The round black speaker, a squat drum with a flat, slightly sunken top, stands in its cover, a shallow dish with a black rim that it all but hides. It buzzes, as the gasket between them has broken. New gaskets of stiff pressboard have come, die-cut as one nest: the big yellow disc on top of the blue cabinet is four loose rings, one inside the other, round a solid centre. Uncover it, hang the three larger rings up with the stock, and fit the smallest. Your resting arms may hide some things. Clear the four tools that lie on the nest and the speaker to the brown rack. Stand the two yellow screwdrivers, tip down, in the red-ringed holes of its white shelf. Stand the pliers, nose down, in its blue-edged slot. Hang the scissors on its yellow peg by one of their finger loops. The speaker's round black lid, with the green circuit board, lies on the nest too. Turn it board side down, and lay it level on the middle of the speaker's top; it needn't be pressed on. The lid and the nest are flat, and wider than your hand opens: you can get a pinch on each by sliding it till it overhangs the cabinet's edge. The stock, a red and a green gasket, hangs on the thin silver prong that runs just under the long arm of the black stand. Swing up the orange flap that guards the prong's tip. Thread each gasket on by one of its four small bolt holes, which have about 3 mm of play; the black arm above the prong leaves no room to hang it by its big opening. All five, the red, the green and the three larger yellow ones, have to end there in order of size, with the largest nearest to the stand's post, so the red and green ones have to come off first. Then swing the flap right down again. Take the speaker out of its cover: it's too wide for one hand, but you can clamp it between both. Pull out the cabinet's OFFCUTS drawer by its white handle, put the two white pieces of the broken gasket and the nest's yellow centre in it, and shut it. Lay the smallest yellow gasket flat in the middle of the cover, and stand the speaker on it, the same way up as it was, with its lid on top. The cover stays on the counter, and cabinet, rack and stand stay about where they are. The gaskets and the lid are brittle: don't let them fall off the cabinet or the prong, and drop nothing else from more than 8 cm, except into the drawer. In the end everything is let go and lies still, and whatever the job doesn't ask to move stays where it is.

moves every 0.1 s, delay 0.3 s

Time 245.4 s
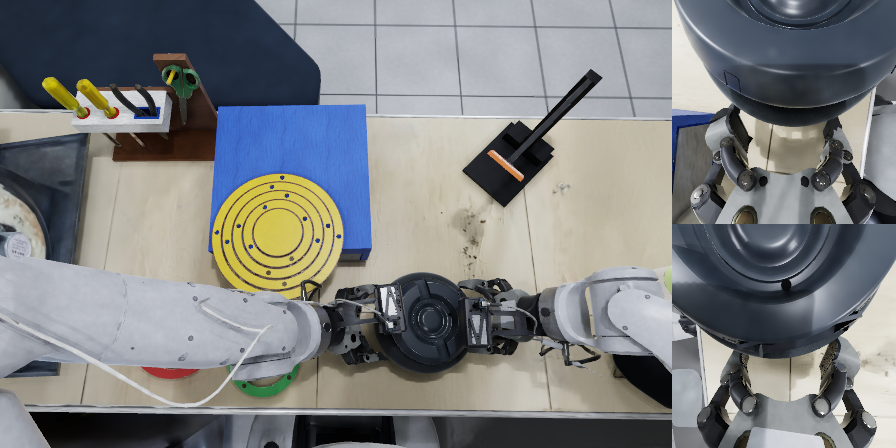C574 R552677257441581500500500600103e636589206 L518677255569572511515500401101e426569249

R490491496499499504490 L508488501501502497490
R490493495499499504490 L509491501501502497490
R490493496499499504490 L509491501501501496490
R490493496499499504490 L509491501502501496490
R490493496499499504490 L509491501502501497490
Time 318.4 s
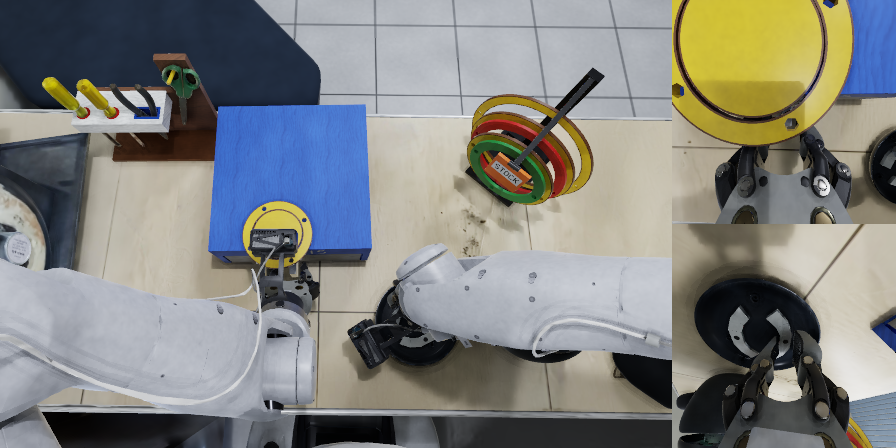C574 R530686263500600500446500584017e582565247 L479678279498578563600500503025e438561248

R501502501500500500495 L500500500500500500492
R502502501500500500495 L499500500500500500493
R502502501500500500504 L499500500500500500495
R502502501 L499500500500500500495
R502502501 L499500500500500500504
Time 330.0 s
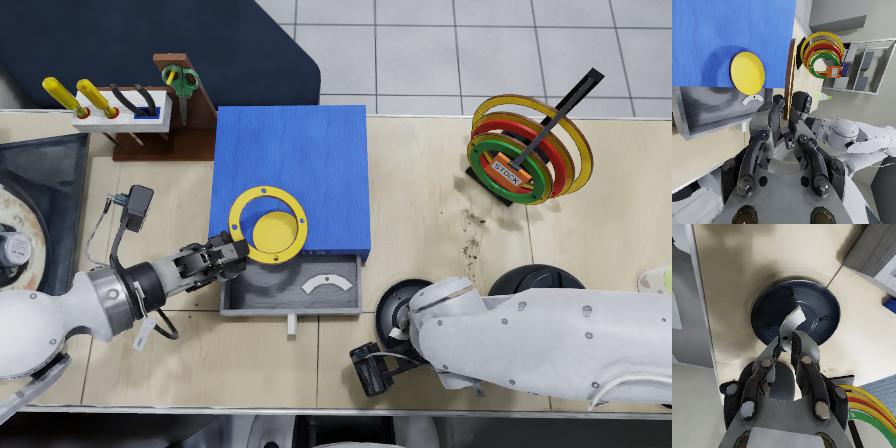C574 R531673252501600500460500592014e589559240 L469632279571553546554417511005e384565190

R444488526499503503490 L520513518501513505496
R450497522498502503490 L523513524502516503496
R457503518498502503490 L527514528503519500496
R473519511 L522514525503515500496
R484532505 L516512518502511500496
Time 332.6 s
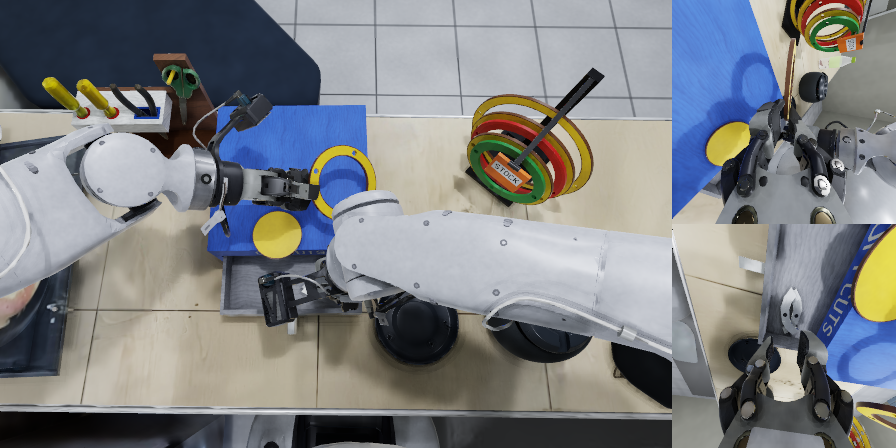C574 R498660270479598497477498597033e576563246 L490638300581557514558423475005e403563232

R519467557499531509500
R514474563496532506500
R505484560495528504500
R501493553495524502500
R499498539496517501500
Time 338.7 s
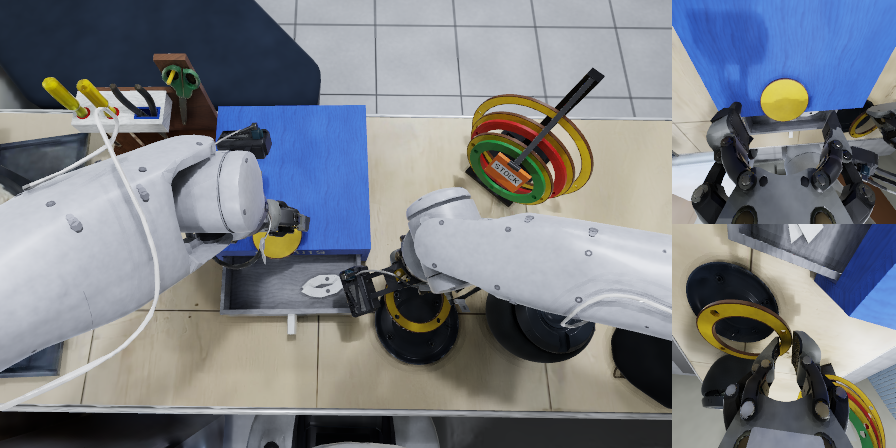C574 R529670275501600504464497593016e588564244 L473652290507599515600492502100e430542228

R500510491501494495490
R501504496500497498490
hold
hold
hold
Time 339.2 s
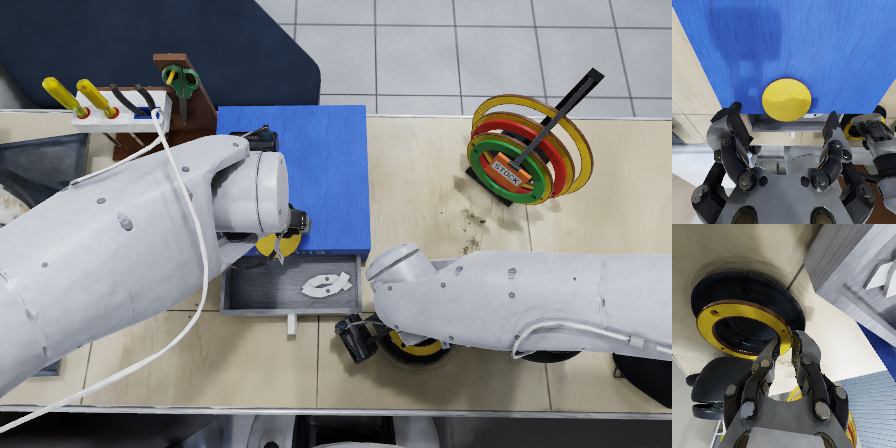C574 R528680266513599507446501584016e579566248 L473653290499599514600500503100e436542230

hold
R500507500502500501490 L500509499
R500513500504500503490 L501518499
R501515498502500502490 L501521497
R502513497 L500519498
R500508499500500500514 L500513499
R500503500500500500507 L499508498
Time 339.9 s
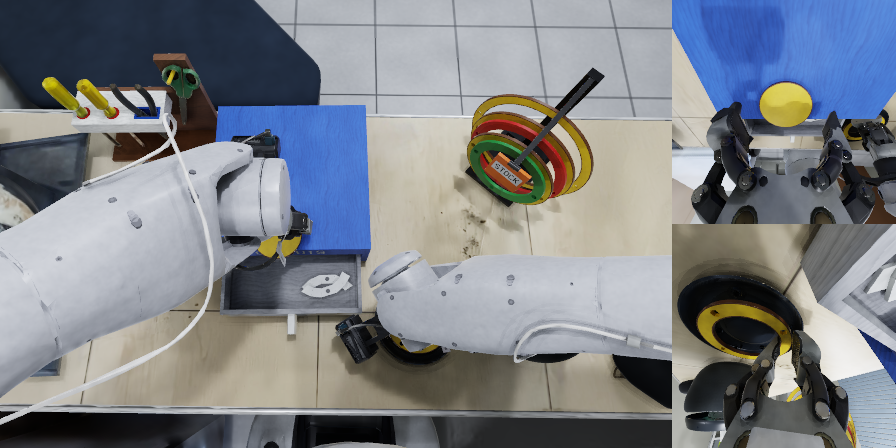C574 R528683267511599511446496584016e579567249 L473657290499599515600500503100e436543231

L499504499499500500460
L499502499499500500460
L500500500500500500460
L501501499500500500460
L501501499500500500460
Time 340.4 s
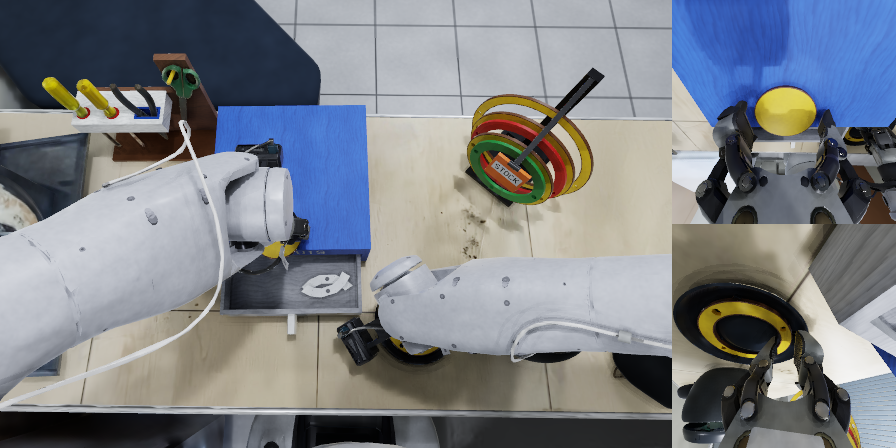C574 R528686266510599511446496584023e579569250 L473661290499599514600500503083e437545234

L500501499500500500460
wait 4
R500492500
R500484500
R499480500 L500496499
R499481500 L500491499
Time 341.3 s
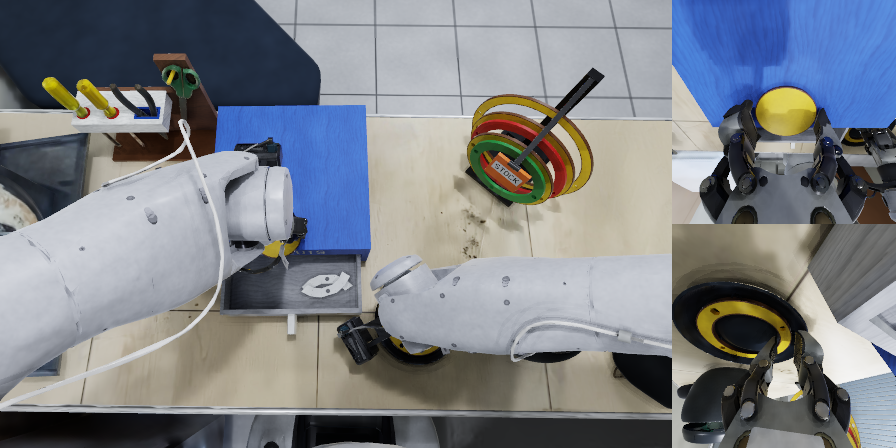C574 R528685266510599511446496584023e579569249 L473661290499599514600500504077e437545234

R499488500 L500488500
R499495500 L500489501500501500460
L500493501500500500460
L500496501501500499465
L500499500500500500479
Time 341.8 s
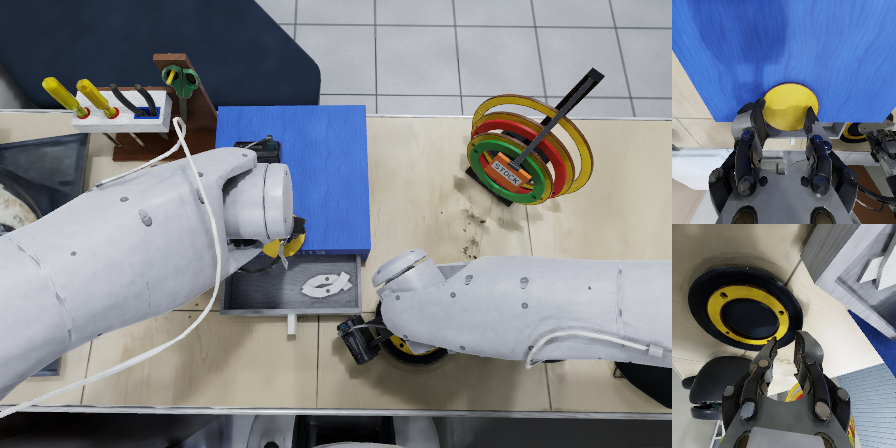C574 R528679267510599511446496584023e581565247 L473658290499599514600500503042e437544233

hold
hold
hold
hold
L500500501500500500540
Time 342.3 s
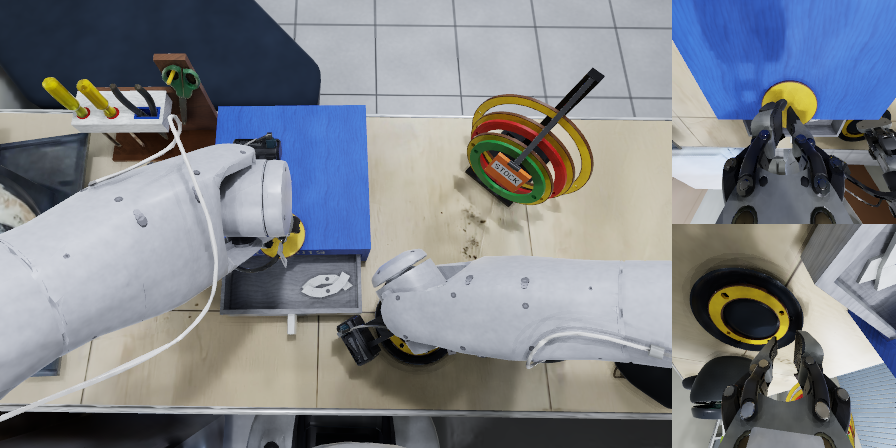C574 R528678267510599511446496584023e581565247 L473657290499599514600500503000e437544232

L500500501500500500540
L500500500500500500540
L500500500500500500540
L500500500500500500540
L500500500500500500540
L500500500500500500530
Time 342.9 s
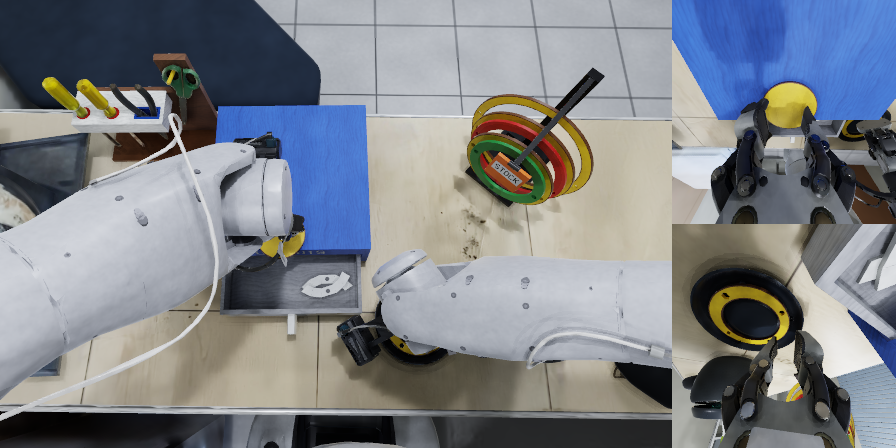C574 R528678267510599511446496584023e581565247 L473657290499599514600500503048e437544232

L500500500500500500516
L500500500500500500505
hold
hold
hold
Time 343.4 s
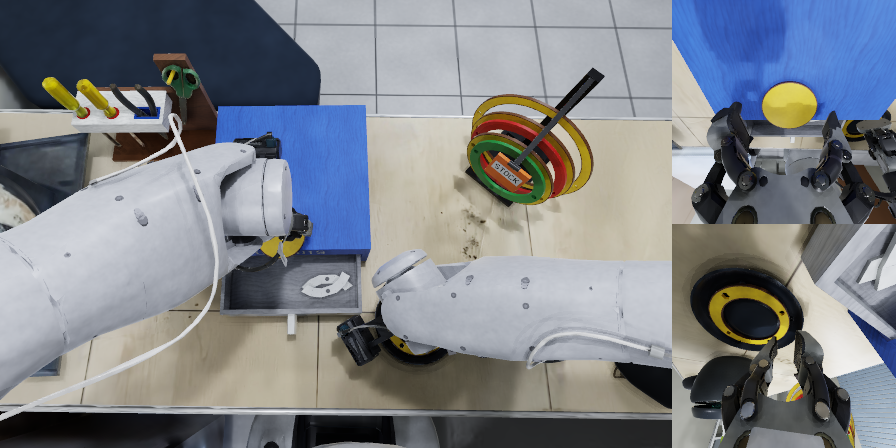C574 R528678267510599511446496584023e581565247 L473657290499599514600500503099e437544232

L503502501
L506504503
L505509503
L502512502
L501510499
L500506499
L500503500500500499460
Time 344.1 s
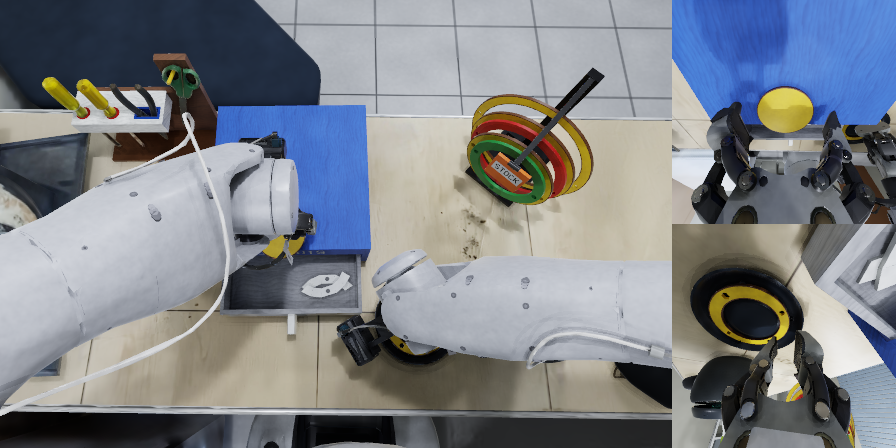C574 R528678267510599511446496584023e581565247 L475659291499599514600501503100e438545234

L500502499500500499460
L499501499500500500460
L501502498500500500460
L501502498500500500460
L501502498500501499460
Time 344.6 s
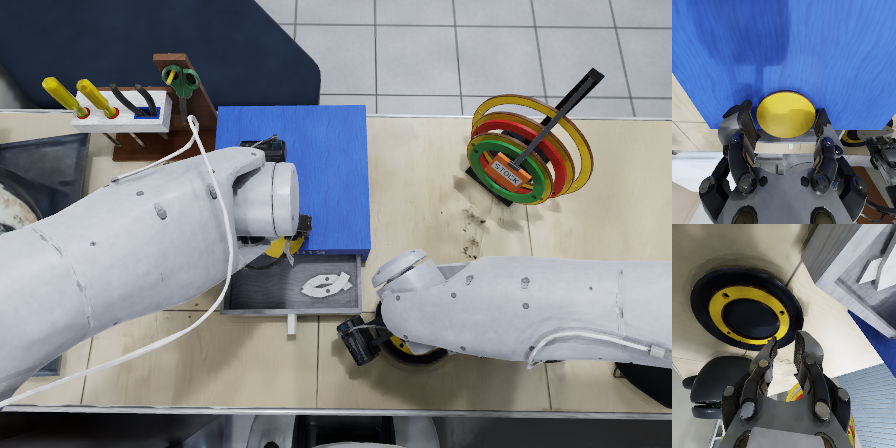C574 R528678267510599511446496584023e581565247 L475661291499599514600500503078e438546235

L501497498
L501492498
L500488499
L500487501500500500460
L500492501500500500460
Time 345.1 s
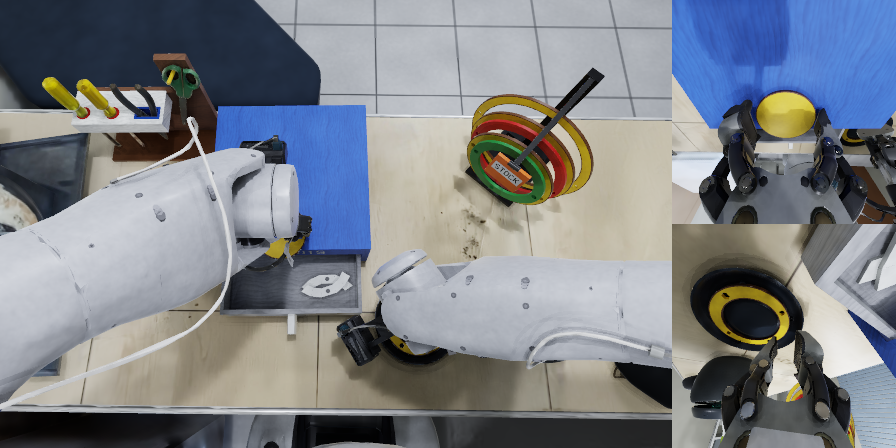C574 R528678267510599511446496584023e581565247 L475661291500599514600500503076e438546235

L500496502500500500460
L500499500500500500472
L500499501501499500490
hold
hold
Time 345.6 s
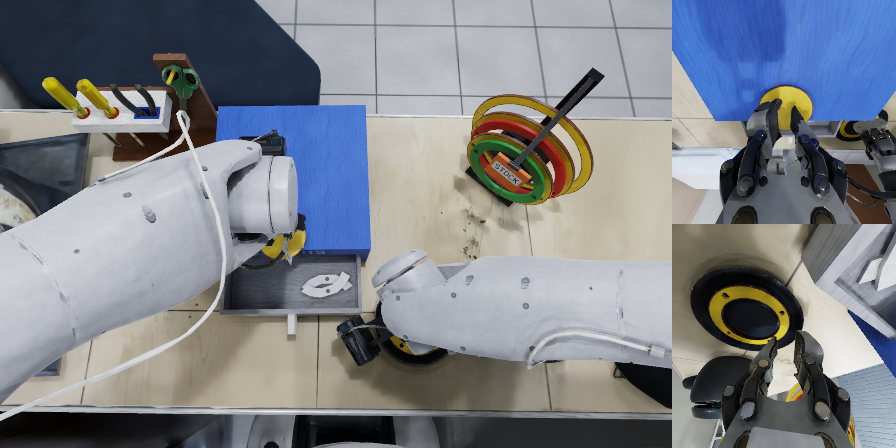C574 R528678267510599511446496584023e581565247 L475657291500599514600500503005e438544233

hold
L500500500500500500540
L500500500500500500540
L500500500500500500540
L500500500500500500540
L500500500500500500540
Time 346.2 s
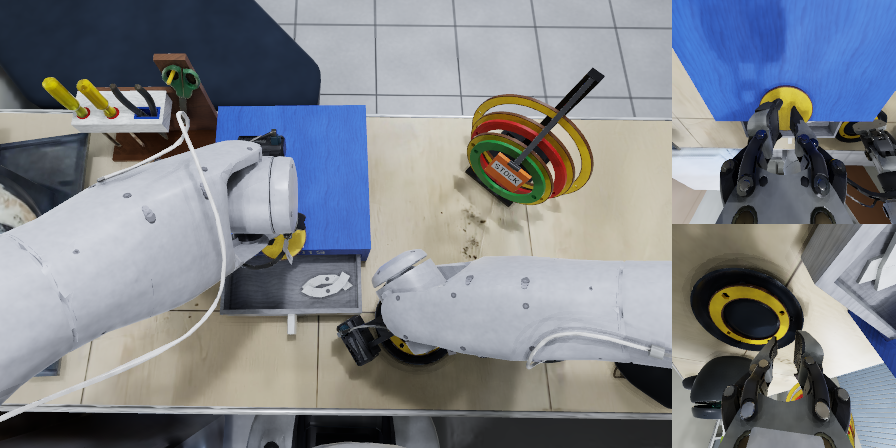C574 R528678267510599511446496584023e581565247 L475657291499599514600500503019e438544233

L500500500500500500540
L500500500500500500530
L500500500500500500516
L500500500500500500505
hold
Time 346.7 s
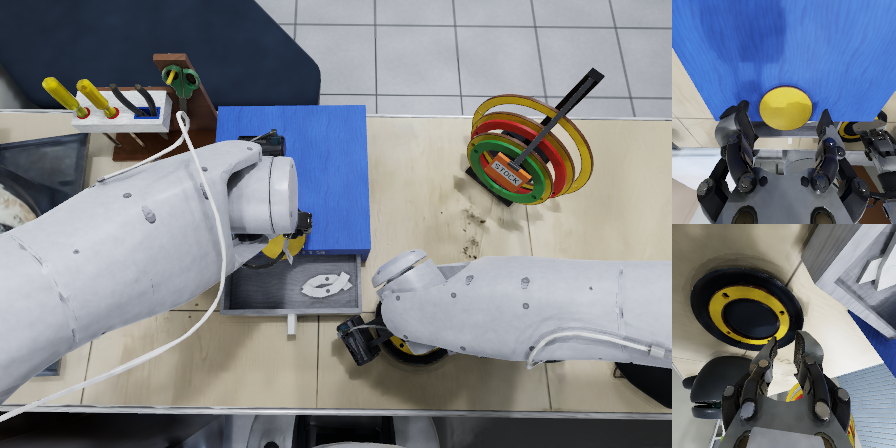C574 R528678267510599511446496584023e581565247 L475657291499599514600500503089e438544233

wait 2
L500503497
L499506494
L499511495
L500514498
L500511498
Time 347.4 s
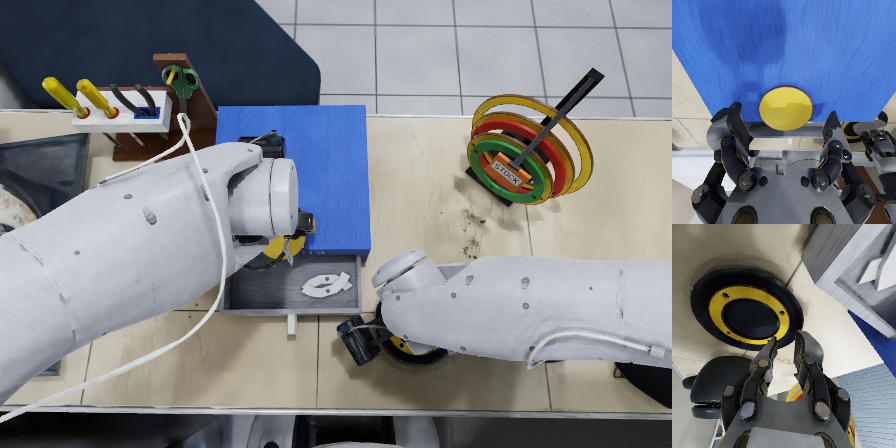C574 R528678267510599511446496584023e581565247 L475657290499599515600500503100e438544233

L500507498
L500504499499501500460
L499502500499501500460
L501501500500500499460
L502503498500500499460
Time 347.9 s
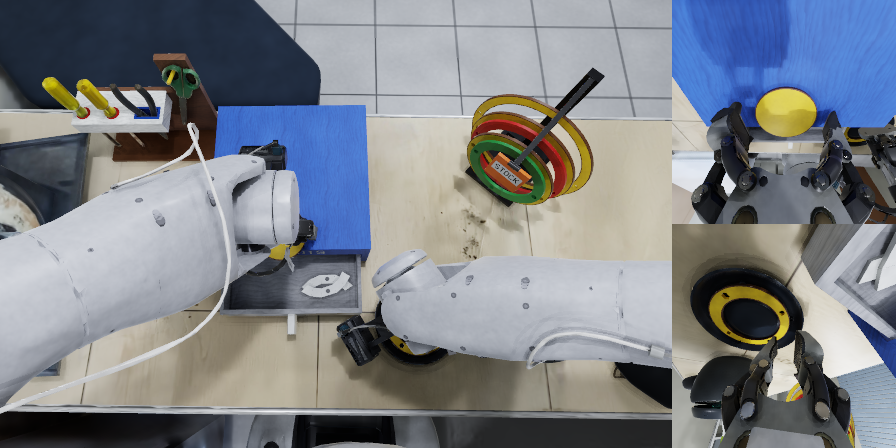C574 R528678267510599511446496584023e581565247 L475662290499599514600501503094e438545234

L501503497499500499460
L501503497499501499460
L501497497
L501492497
L500488499
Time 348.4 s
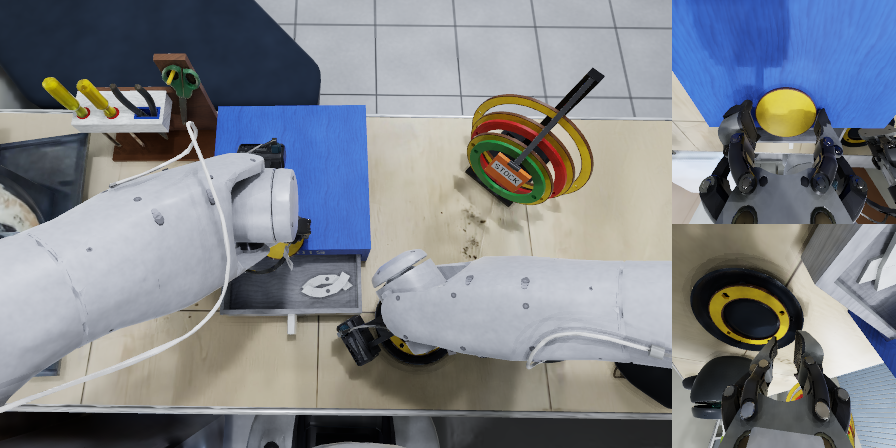C574 R528678267510599511446496584023e581565247 L474661290499599515600501503077e438545234

L500487501500500500460
L500492502500500500460
L500496502501500500462
L500499501501500500474
L500500500500500500492
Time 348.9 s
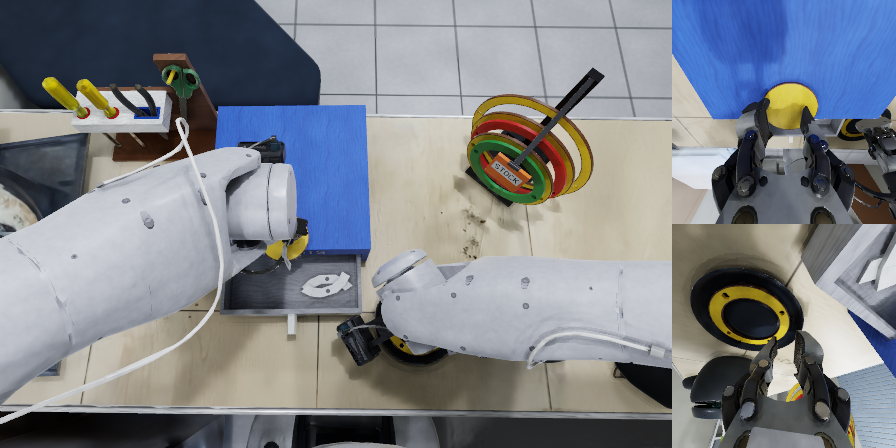C574 R528678267510599511446496584023e581565247 L475657289500599513600500503033e437544232

hold
hold
hold
L500500500500505501540
L501500500499510501540
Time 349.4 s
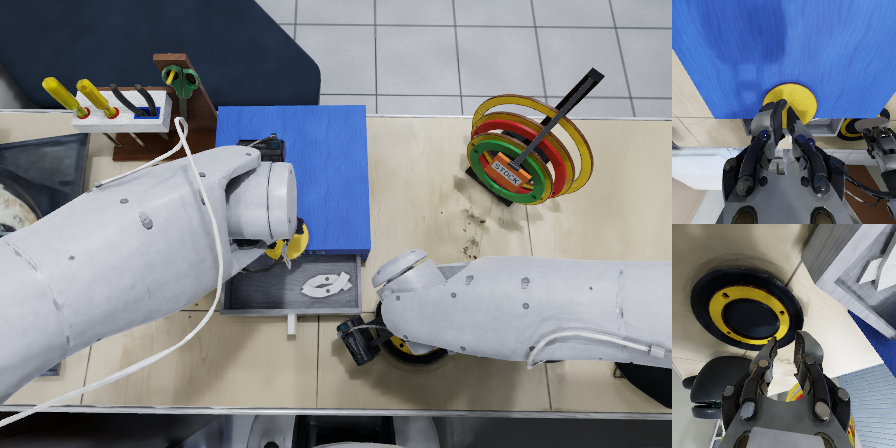C574 R528678267510599511446496584023e581565247 L475657289499599514600500502000e437543232

L501500499499517502540
L500500500499521503540
L500500499498524504540
L500500500498527504539
L500501499498528504524
L499501499498527504510
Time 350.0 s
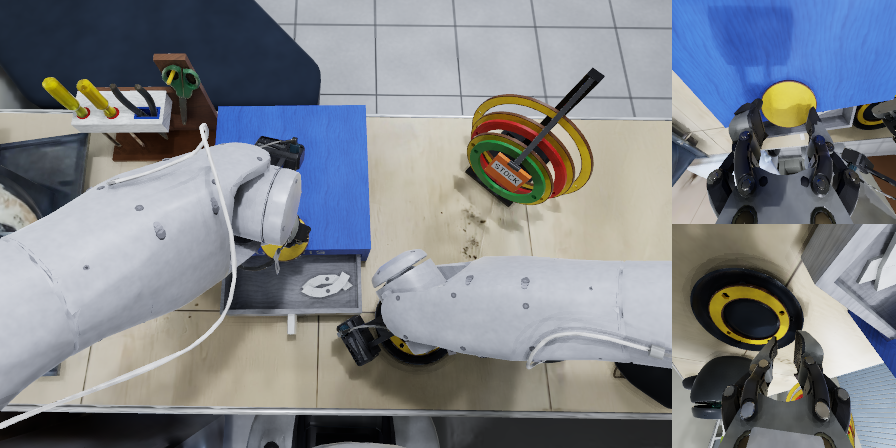C574 R528678267510599511446496584023e581565247 L475657289500599512597503475063e439543232

L500501499498527504500
L500501500498527504500
L500501499498524503500
L501500499498522503500e509499500
L501502500498517502500e509500500
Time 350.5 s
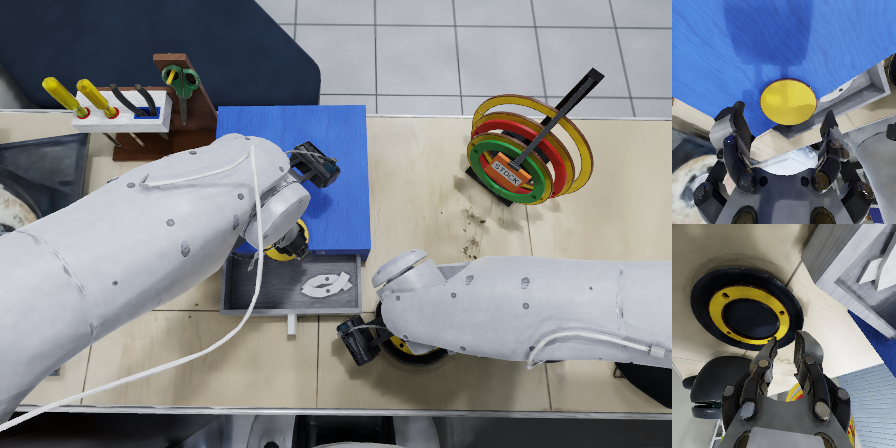C574 R528678267510599511446496584023e581565247 L476657288499600508571507430094e441544233

L500503501500512502500
L499509501500506501500
L500515499
L499514499
L499509499
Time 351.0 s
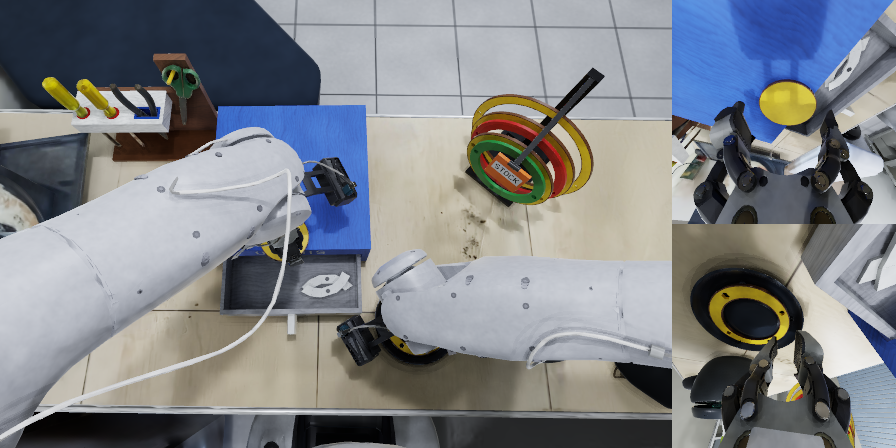C574 R528678267510599511446496584023e581565247 L476658288497600507546507412094e444544234

L499505500
L499502499
hold
hold
hold
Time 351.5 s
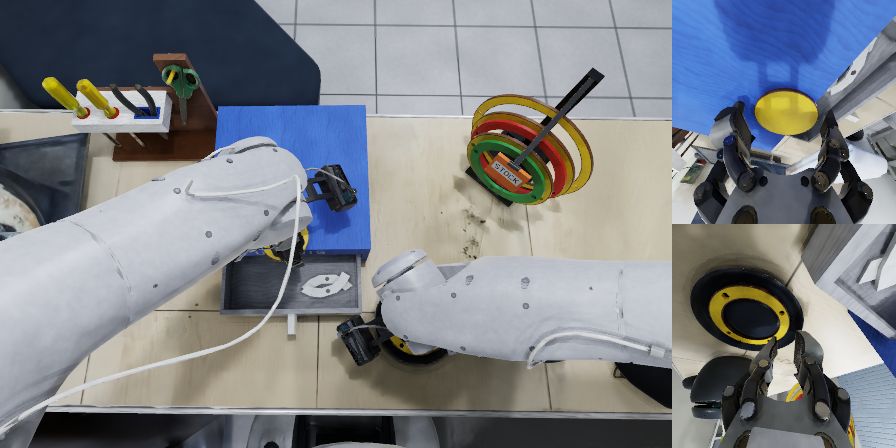C574 R528678267510599511446496584023e581565247 L476663288497600506545507411094e445546236

hold
L500500500500500500494
L500500500500500500494
L500500500500500500489
L500501500500500500489
L500501499500500500489
L501502498499501500489
L501502497499501500489
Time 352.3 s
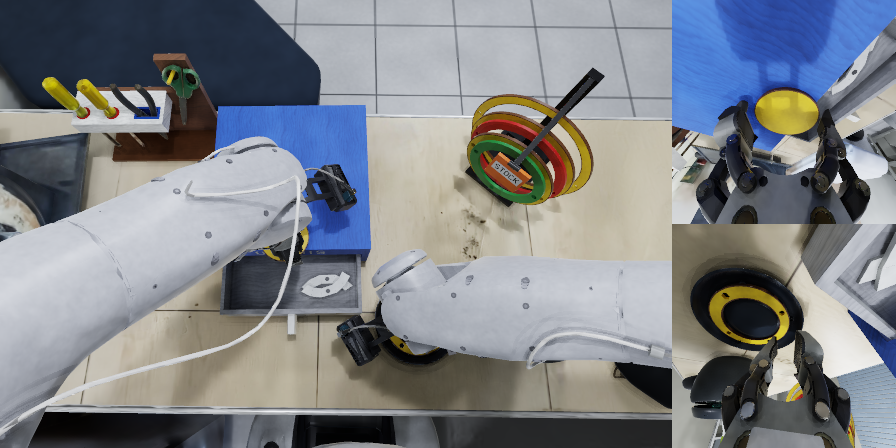C574 R528678267510599511446496584023e581565247 L476662288497600507545507411084e445546236

L501502497499500500494
L501502497499500500494
L501502497499500500494
L501502497499500500504
L501502497
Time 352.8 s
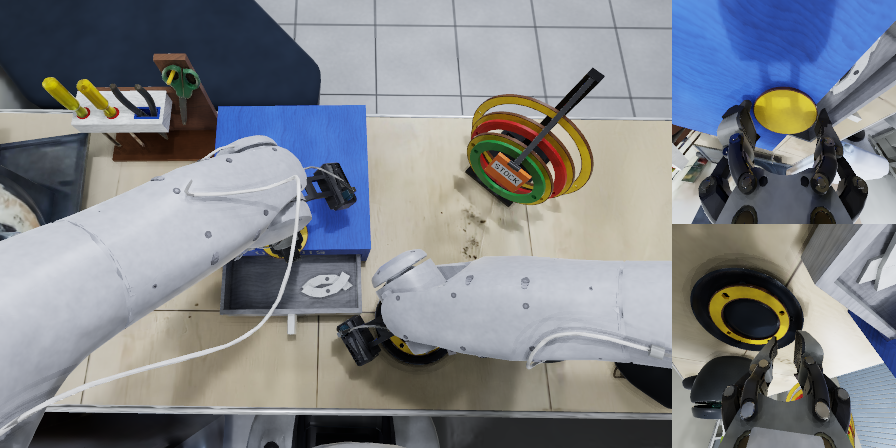C574 R528678267510599511446496584023e581565247 L476662289497600507545508411079e445546236

L501502497
L501502497
L501502497
L501502497
L501502497
L501502497
L501502497
L501502497
L501502497
L501502497
L500498498
L500495500
L500489500500498500500
L500485500501496500500
L499489495500490500504
L498496491499484500500
L497499488498480501504
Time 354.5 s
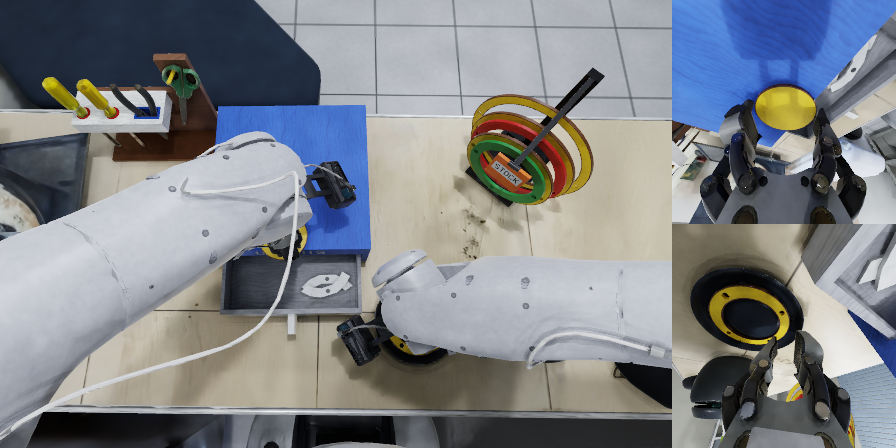C574 R528678267510599511446496584023e581565247 L476660288496600506547507412074e445545235

L496500487498477501504
L496500486498476501500
L495500485497476502500
L496500486497476502500
L496500486498476501500
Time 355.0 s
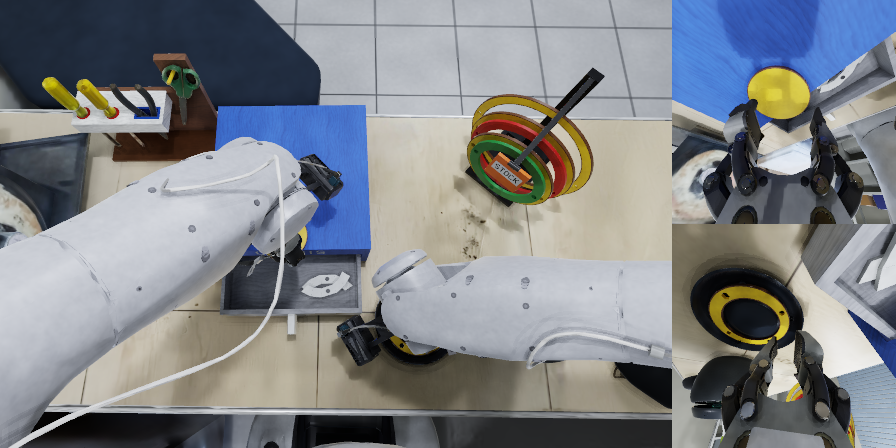C574 R528678267510599511446496584023e581565247 L474658283494600502574506433065e445543232

L496500486498476501500e504495494
L496500486498476501500e504495494
L495500488498477502500
L495500488498478501500
L497500491499483501500
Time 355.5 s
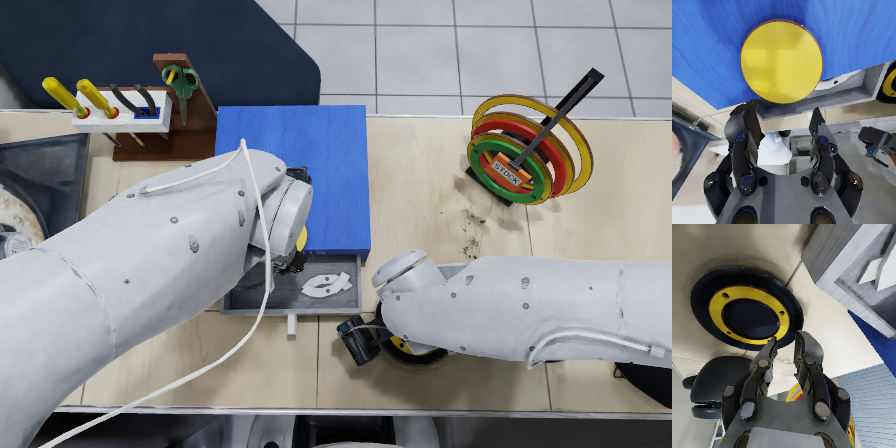C574 R528678267510599511446496584023e581565247 L472658276492600494596506472064e445541230

L498500493499488500500
L499499496500494500500
hold
hold
hold
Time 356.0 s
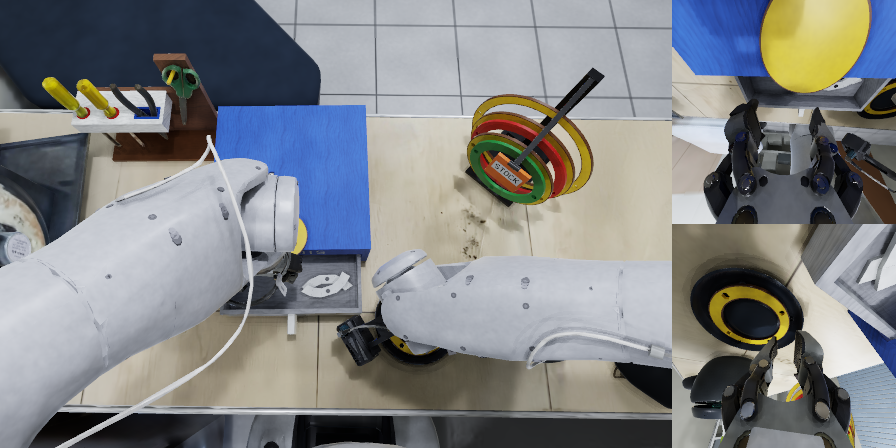C574 R528678267510599511446496584023e581565247 L471658271492599490600508502064e445540229

hold
R495492502504499505500 L493501497500501495528
R491485504508497509500 L484502493499502491528
R482475506513494515500 L470504488499502486519
R475470507516493520500 L463505485500503481500
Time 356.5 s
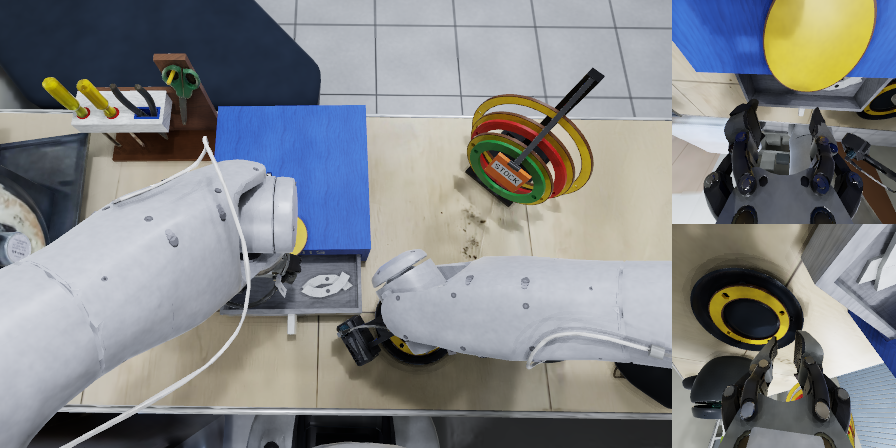C574 R528678267510599511446496584023e581565247 L471658271492599490600508503064e445540228

R467470506520493523500 L460505483499502480500
R463473506523494523500 L463505483499502481500
R460481502523494522500 L471504487500501485500
R458488501523494522500 L478503491500500489500
R458498498523494521500 L489501496500500495500
